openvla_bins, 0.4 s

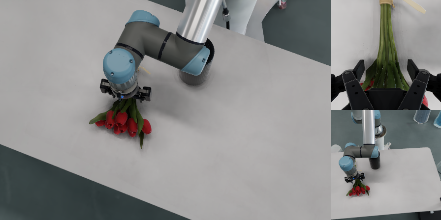R -110 -39 1442, 1 23 97, 98 18 -5, 79. Camera 1429, 0 -22 -97

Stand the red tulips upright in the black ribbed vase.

128 131 139 128 128 128 228
